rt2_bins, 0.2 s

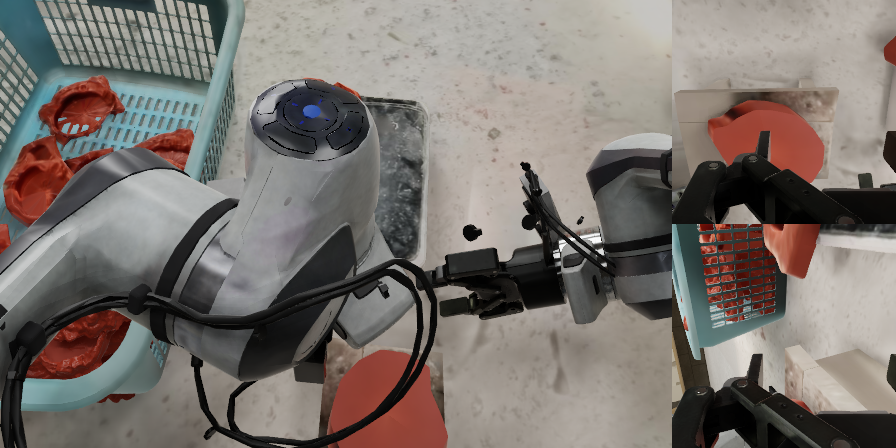R 382 -142 156, 5 90 -43, -7 -42 -90, 88. L 304 -3 297, -3 1 -100, 98 -18 -3, 83. Camera 77 -4 954, 46 -3 -89, -7 -100 0

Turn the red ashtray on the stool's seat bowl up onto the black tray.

0 89 117 127 130 127 143 0 106 114 121 126 129 132 18
